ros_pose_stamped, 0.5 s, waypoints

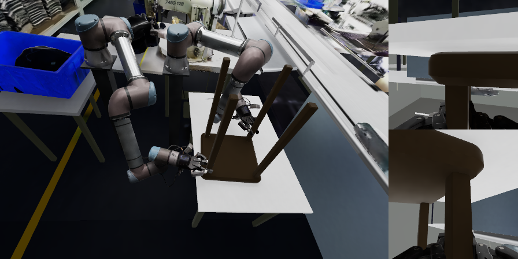R -382 -703 -30, -91 -34 -23, 34 -94 0, 34. L -592 -431 -74, -25 -97 2, 97 -25 -1, 31. Camera -1012 -243 724, 64 -11 -76, -3 -99 11
right_pose: {position: {x: -0.3825, y: -0.7026, z: -0.0296}, orientation: {x: 0.772, y: 0.136, z: -0.611, w: 0.110}}
right_gripper: {position: 0.0342}
left_pose: {position: {x: -0.5919, y: -0.4314, z: -0.0743}, orientation: {x: 0.553, y: 0.429, z: -0.567, w: 0.434}}
left_gripper: {position: 0.0313}

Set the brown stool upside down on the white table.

right_pose: {position: {x: -0.3833, y: -0.7016, z: -0.0321}, orientation: {x: 0.772, y: 0.136, z: -0.611, w: 0.110}}
right_gripper: {position: 0.0736}
left_pose: {position: {x: -0.5919, y: -0.4302, z: -0.0777}, orientation: {x: 0.556, y: 0.427, z: -0.564, w: 0.436}}
left_gripper: {position: 0.0709}
